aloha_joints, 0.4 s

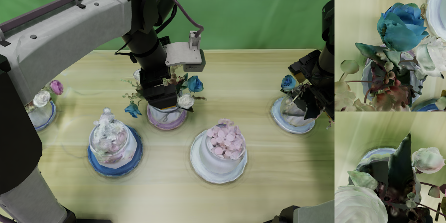R joints -11 93 72 -60 16 54, 309 -334 119, 10 -29 -95, -92 -40 2, 94. L joints -28 105 90 -65 15 54, 320 16 138, 4 -31 -95, -99 -13 0, 94. Camera 1 2 589, 48 2 -88, 3 -100 -1
[-0.480, 1.834, 1.574, -1.135, 0.266, 0.939, 1.00, -0.192, 1.624, 1.260, -1.048, 0.274, 0.945, 1.00]

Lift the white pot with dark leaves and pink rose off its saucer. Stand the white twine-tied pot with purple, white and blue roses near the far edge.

[-0.479, 1.833, 1.553, -1.125, 0.258, 0.920, 0.55, -0.191, 1.619, 1.258, -1.045, 0.256, 0.928, 0.55]
